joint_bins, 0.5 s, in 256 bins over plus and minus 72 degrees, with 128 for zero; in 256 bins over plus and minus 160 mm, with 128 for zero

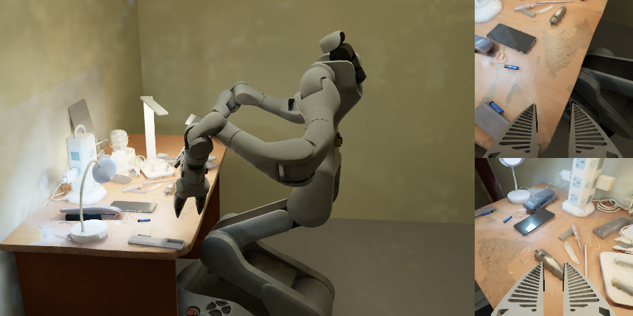R joints -63 -39 -24 -116 21 -65 36, 316 -55 90, 42 57 -71, 80 -60 0, 36. L joints 115 65 -28 -134 -23 64 -55, 125 290 78, 28 -36 -89, -79 -62 0, 63. Base. Camera -514 1665 818, 30 -89 -34, -95 -32 0

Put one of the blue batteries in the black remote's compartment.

128 128 128 128 128 128 128 77 128 128 128 128 128 128 128 132 147 133 125
